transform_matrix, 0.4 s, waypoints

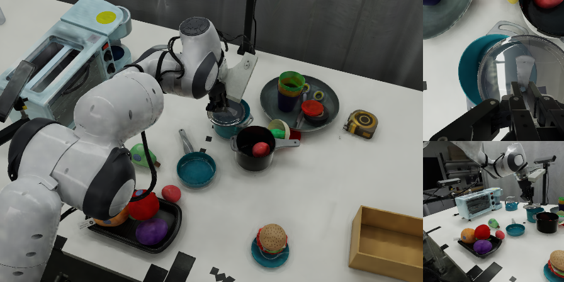R 785 -146 141, 21 -14 -97, -98 2 -21, 13. Camera -30 -432 1139, 55 22 -80, 36 -93 -1
matrix: -0.053 -0.977 0.207 0.785 -0.990 0.024 -0.141 -0.146 0.132 -0.213 -0.968 0.141; gripper: 0.013

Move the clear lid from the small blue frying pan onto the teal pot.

matrix: -0.044 -0.977 0.207 0.802 -0.994 0.023 -0.103 -0.147 0.096 -0.210 -0.973 0.138; gripper: 0.000
